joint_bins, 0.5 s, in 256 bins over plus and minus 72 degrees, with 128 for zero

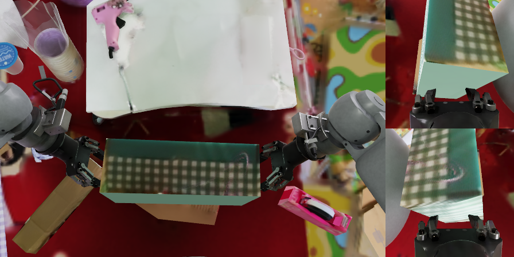R joints -20 47 -28 68 6 -17 -79, 400 -180 177, -27 51 -82, 95 -2 -32, 61. L joints 6 -47 53 -64 -23 13 70, 411 164 175, -29 -49 -82, -95 3 32, 60. Camera 298 -9 1055, 25 -3 -97, -1 -100 3

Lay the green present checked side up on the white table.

112 92 140 180 134 129 159 158 130 159 123 67 133 145 91 158
